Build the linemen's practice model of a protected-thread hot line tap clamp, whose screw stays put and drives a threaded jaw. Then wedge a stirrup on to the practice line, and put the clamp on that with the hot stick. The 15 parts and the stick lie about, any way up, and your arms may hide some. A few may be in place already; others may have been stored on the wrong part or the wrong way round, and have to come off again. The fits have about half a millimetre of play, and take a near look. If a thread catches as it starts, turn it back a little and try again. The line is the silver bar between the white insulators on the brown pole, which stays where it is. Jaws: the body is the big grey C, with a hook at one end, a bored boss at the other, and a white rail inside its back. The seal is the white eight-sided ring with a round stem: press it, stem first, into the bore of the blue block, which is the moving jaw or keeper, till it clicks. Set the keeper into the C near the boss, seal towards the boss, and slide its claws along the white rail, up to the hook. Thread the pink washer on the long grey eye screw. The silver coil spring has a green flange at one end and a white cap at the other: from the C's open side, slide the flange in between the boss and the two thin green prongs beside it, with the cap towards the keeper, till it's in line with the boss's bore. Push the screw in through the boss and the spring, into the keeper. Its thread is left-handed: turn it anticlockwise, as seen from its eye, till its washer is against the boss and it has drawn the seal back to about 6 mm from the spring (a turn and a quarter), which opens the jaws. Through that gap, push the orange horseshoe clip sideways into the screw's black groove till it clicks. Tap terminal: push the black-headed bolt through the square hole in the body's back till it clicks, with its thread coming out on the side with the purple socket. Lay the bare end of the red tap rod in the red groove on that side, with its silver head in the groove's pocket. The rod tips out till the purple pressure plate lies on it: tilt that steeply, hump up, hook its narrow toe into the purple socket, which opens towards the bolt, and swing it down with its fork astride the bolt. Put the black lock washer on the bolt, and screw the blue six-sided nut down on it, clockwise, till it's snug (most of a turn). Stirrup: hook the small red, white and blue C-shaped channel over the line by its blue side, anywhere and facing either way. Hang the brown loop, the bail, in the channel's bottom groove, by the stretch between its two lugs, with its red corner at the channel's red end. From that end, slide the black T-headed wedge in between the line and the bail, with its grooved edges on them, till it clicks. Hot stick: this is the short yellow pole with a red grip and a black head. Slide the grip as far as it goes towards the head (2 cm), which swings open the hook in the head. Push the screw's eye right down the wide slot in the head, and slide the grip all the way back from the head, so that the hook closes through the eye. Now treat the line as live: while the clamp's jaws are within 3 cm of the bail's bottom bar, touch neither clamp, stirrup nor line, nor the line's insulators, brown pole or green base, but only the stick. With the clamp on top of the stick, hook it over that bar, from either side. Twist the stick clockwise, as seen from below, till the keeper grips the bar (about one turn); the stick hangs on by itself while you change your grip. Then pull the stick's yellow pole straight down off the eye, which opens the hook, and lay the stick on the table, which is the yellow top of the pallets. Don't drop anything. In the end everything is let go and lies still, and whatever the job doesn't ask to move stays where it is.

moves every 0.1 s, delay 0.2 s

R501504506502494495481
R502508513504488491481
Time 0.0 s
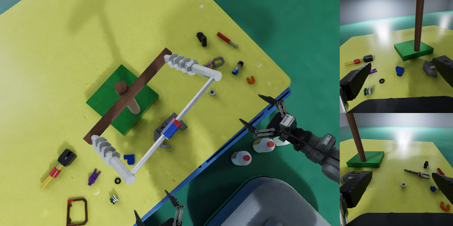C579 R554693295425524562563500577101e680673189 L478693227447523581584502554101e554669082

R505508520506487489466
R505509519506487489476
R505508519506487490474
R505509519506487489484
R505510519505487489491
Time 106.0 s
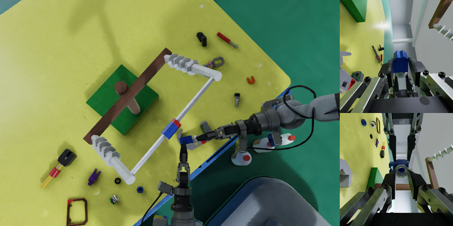C579 R514696268402502479497400501023e659636291 L506696266505501600500400501026e483655112

R497499500 L503499500
R498498500 L504499501
R498498500 L504499501
R498498500 L503499500
hold
hold
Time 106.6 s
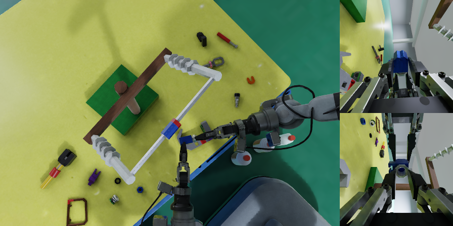C579 R513696269402502479498400501023e658637291 L506695266505501600500400501026e483655112

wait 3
R497500499
R495500499
R495500499
R495500499500499501490
R493500499
R493499499500498501490 L503500501
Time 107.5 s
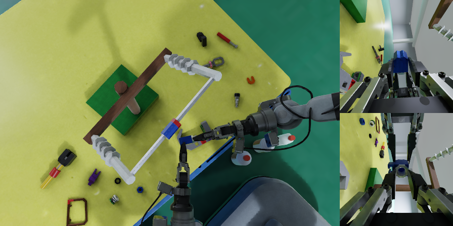C579 R512696268402502479497400501023e657637291 L505695266505501600501400501026e483654112

R495498499 L505499501
R497497499 L506498501
R497497499 L506497501
R497497499 L506497501
R497497499 L507498501
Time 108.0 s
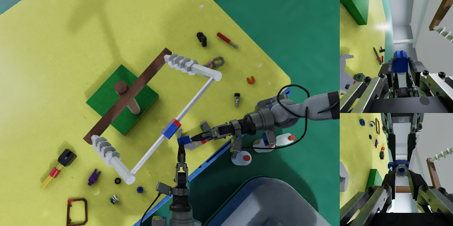C579 R510697268403502477498400502023e655638292 L504696266504501600501400501026e483654112

R498497499 L507498501
R498497499 L507497501
R498497499 L507497501
R498497499 L507497501
R498497499 L507497501
R498497499 L507497501
R498497499 L507497501
R498497499 L507497501
R500497500501500501508 L507497501
R503497500 L507497501
R505497501 L507498501
R506498501 L505499501
R507499501 L503499501
R506500501
R504500501
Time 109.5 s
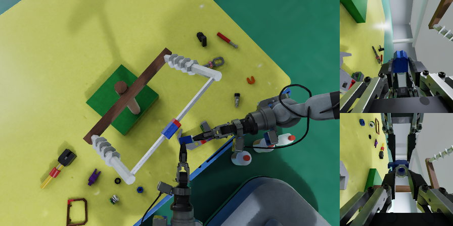C579 R512696268403501477498400501023e656637291 L506695266505501600500400501026e483655112

R502501501 L499502499
R502501501 L498502499
R502501501 L498501500
R502501501 L498501500
R502501501 L498502500
R502501501 L498502500
R501501500 L498502499
L497502499
L497501499
L497501499
L497501500
L497501500
R500501500500500499514 L497502499
R500501500500500499514 L497501499
R500499501499500500510 L496501500
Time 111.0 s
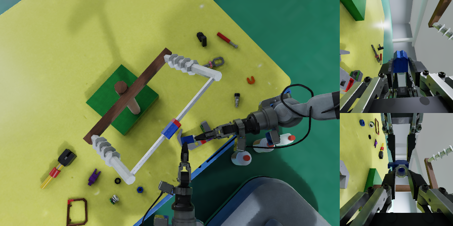C579 R513696268403501477498400501024e657637291 L507695266506501600500400501026e483655112

R500498501 L496502500
L496502499
L496502499
R499499502 L495502499
L495502500
L495502500
L495502499
L495502499
L495502499
L495502500
L495502500
L496502500
L496501499
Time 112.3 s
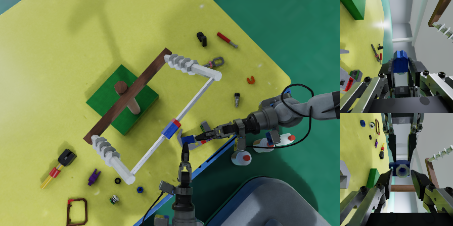C579 R513696268403502477498400502036e658637291 L507695266506501600500400501026e483655112

L496501499
L497501500
L497501500
L497501500
L497501500
L497501500
L498500500
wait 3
R515501504
R529502508
R527510509494502495500
R517512504488502490500
R512510501486502489524
R511510504486503490524
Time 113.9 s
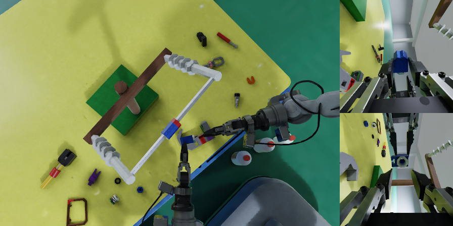C579 R521698272402504478494401508036e663634290 L506695266505501600500400501026e483655112

R510511503486502490536
R510512504486502490525
R509512505486503490535
R510513504486502489524
R509512504486502489515e507498497
